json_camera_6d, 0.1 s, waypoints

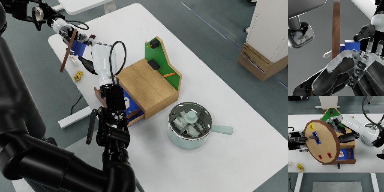R -205 -152 899, -90 -37 22, 34 -93 -13, 42, tips -68 127 182, -66 183 195, -65 125 143, -84 131 130, -103 137 119. L -248 -190 931, 20 27 -94, 90 33 29, 8, tips 38 119 194, 42 163 208, 45 124 154, 66 127 145, 87 134 139. Camera 998, 0 -59 -81
{"right": {"position": [-0.205, -0.152, 0.899], "rotation": [-0.253, 0.045, -0.966, 0.344, -0.929, -0.134], "gripper": 0.042, "thumb": [-0.068, 0.127, 0.182], "index": [-0.066, 0.183, 0.195], "middle": [-0.065, 0.125, 0.143], "ring": [-0.084, 0.131, 0.130], "little": [-0.103, 0.137, 0.119]}, "left": {"position": [-0.248, -0.190, 0.931], "rotation": [-0.388, 0.905, 0.174, 0.899, 0.330, 0.289], "gripper": 0.008, "thumb": [0.038, 0.119, 0.194], "index": [0.042, 0.163, 0.208], "middle": [0.045, 0.124, 0.154], "ring": [0.066, 0.127, 0.145], "little": [0.087, 0.134, 0.139]}}

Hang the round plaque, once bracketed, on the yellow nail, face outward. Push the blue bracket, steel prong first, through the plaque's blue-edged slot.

{"right": {"position": [-0.208, -0.153, 0.898], "rotation": [-0.253, 0.043, -0.967, 0.343, -0.930, -0.131], "gripper": 0.000, "thumb": [-0.068, 0.127, 0.182], "index": [-0.066, 0.182, 0.195], "middle": [-0.065, 0.125, 0.143], "ring": [-0.084, 0.131, 0.130], "little": [-0.103, 0.137, 0.119]}, "left": {"position": [-0.248, -0.190, 0.932], "rotation": [-0.387, 0.905, 0.176, 0.900, 0.330, 0.285], "gripper": 0.000, "thumb": [0.038, 0.119, 0.194], "index": [0.042, 0.163, 0.208], "middle": [0.045, 0.124, 0.154], "ring": [0.066, 0.127, 0.145], "little": [0.087, 0.134, 0.139]}}
